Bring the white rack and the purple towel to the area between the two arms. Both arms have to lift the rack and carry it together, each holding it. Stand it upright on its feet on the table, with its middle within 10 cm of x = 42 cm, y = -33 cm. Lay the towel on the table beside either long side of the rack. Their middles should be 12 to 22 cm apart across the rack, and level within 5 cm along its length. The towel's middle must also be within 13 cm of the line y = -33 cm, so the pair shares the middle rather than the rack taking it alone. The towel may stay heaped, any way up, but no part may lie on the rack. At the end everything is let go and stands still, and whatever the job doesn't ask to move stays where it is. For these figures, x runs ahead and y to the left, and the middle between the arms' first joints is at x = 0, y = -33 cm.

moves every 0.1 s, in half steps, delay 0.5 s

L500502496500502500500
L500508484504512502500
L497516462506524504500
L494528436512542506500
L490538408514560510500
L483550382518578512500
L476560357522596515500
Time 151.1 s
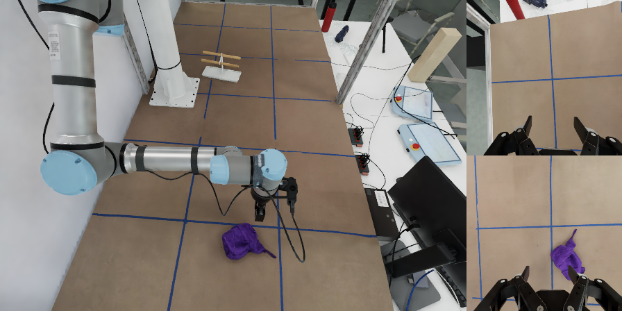C555 R525706337498600507491507401087 L560691734505600505485505401087

L466568333524610517500
L453572311525624519500
L437576292525636521500
L420576276523646521500
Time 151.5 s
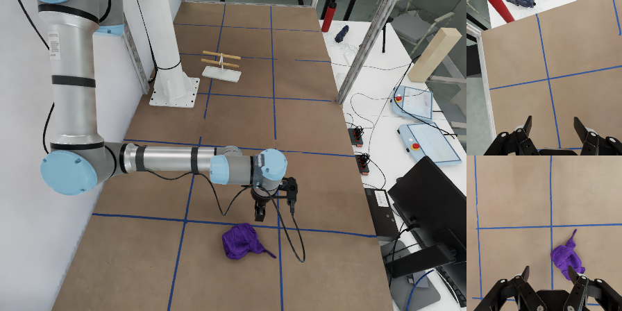C555 R525706337498600507491507401087 L559695726504600509467509406087

L402574262523654523500
L419556316516620518500
L405550308514624518500
L389546303512630518500
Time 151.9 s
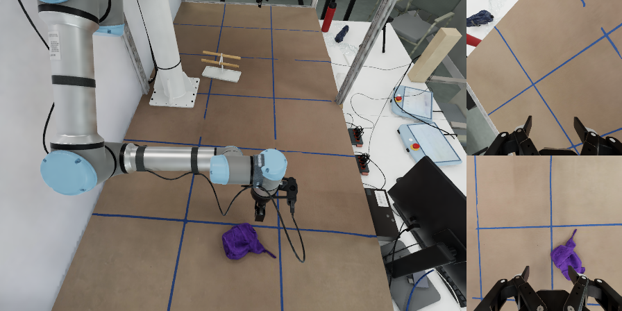C555 R525706337498600507491507401087 L555703705502598518427514433087

L364542283513644520500
L387532327508614516500
L371524319506620516500
L355516318506624516500
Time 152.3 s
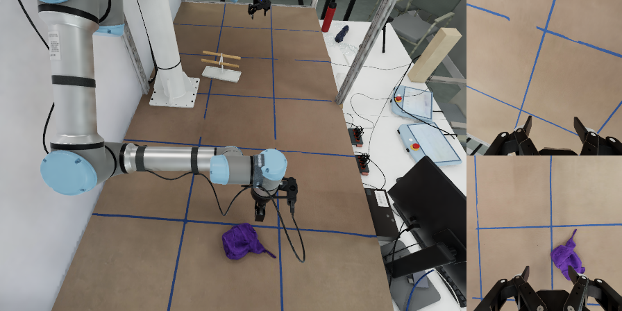C555 R525706337498600507491507401087 L545711680506597524402510485087

L335508306504636516500
L364504347502608512500
L354496348500610512500
L346486352498610512500
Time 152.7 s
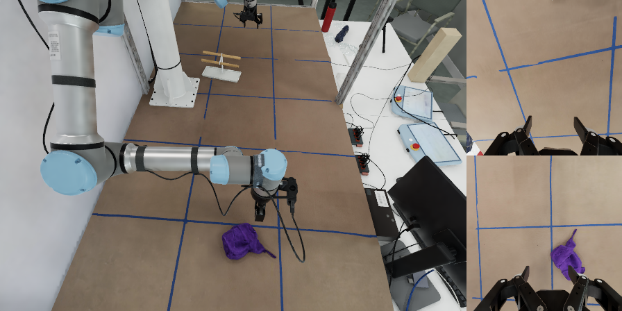C555 R525706337498600507491507401087 L531716656512597524407502538087

L334476350496616510500
L326468352496618510500
L328460364494612508500
L339456380492604506500
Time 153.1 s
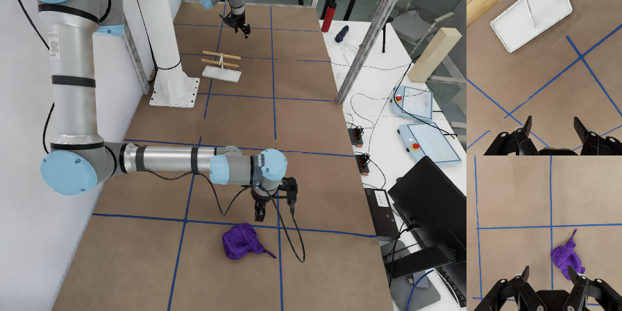C555 R525706337498600507491507401087 L513718636516597518438496578087

L357456398492590504500
L378458417492576504500
L402464435492560502500
L429472456494544502500
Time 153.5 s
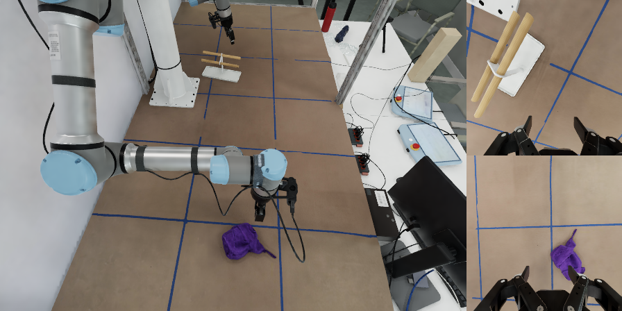C555 R525706337498600507491507401087 L494715618518598509481495598087

L455482473496528502500
L474488485498516500500
L488494490498508500500
L494496494
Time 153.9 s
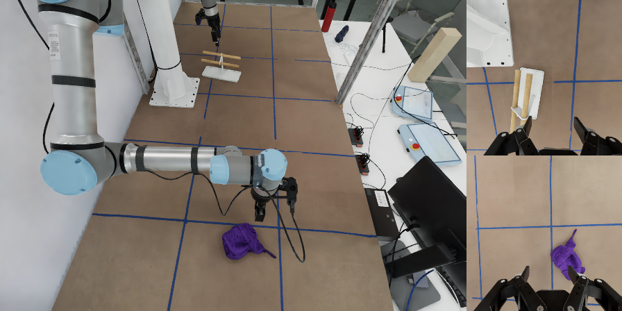C555 R525706337498600507491507401087 L477710606518598499517498598087

L498498498
hold
hold
hold
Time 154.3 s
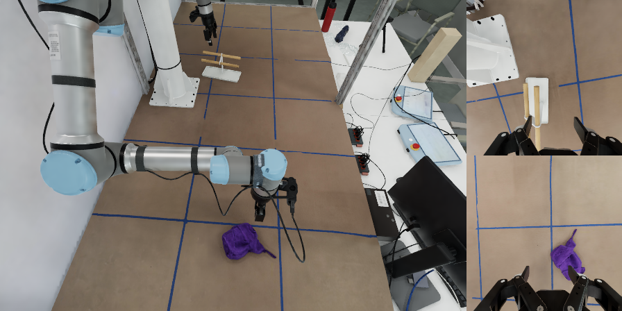C555 R525706337498600507491507401087 L472708603517598495528500596087

hold
R508500508
R529504531498500502500
R560508570496502504500
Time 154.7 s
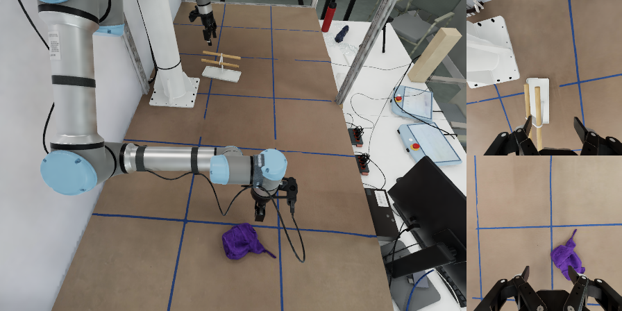C555 R525706337498600507491507401087 L472708602517598495529500596087

R595514622492502506500
R627522683490504510500
R650530748488504510500
R621526711490504508500
R623532765490504508500
R585524702494502506500
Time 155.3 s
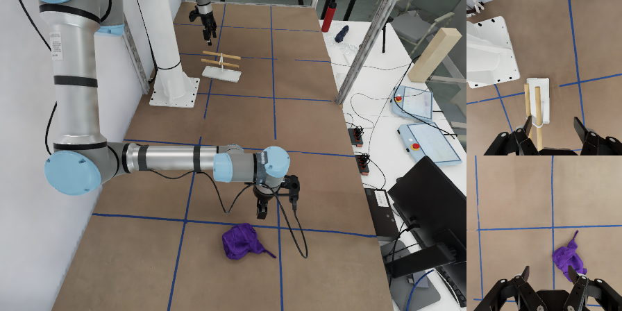C555 R529706342497600506490506401087 L472708602517598495529500596087

R587532772492504506500
R562524712494502504500
R562532797494504506500
R542524735496504504500
